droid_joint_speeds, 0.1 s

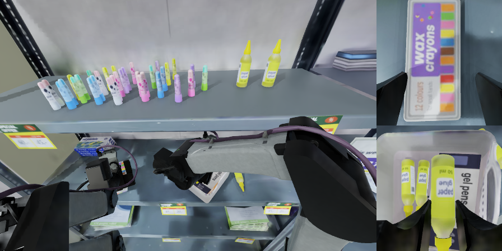R joints 60 101 70 -57 62 93, 274 -23 114, 77 -43 -47, -52 -85 -7, 29. L joints 23 67 9 30 0 0, 272 343 35, 81 34 -48, 39 -92 1, 85. Camera -84 10 557, 82 7 -57, 6 -100 -3

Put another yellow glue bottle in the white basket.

[-0.02, -0.02, 0.01, -0.03, 0.02, -0.01, 0.80, 0.06, 0.10, 0.01, 0.03, -0.06, -0.02, 0.00]
